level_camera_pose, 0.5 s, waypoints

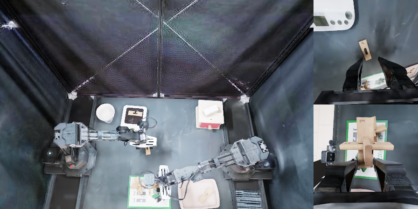R 7 1110 72, -43 90 -12, -4 12 99, 27. L -48 1200 291, 22 97 3, 97 -22 -6, 49. Camera 1257, 0 90 43, 100 -1 0
R502777268457590488496512599027 L488800323522597503597478494049

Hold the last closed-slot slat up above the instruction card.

R501794260436573476472506596000 L488804326501600500599499515050
